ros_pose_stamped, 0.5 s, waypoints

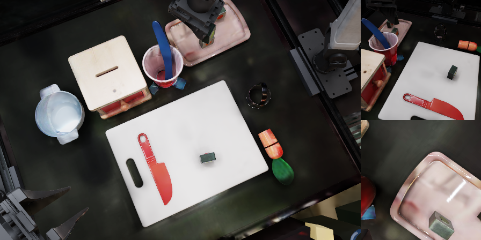R 175 -177 115, 13 18 -97, 63 -77 -6, 34. L -90 202 246, 30 -82 -49, -94 -35 1, 45. Camera -117 14 735, 17 -8 -98, -40 -92 0
right_pose: {position: {x: 0.1749, y: -0.1774, z: 0.1153}, orientation: {x: -0.937, y: -0.330, z: -0.094, w: 0.064}}
right_gripper: {position: 0.0341}
left_pose: {position: {x: -0.0900, y: 0.2022, z: 0.2458}, orientation: {x: 0.710, y: -0.492, z: 0.412, w: 0.290}}
left_gripper: {position: 0.0446}

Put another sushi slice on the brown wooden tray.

right_pose: {position: {x: 0.2529, y: -0.1878, z: 0.0424}, orientation: {x: -0.992, y: -0.036, z: -0.118, w: 0.002}}
right_gripper: {position: 0.0000}
left_pose: {position: {x: -0.0897, y: 0.2022, z: 0.2459}, orientation: {x: 0.710, y: -0.492, z: 0.412, w: 0.289}}
left_gripper: {position: 0.0444}
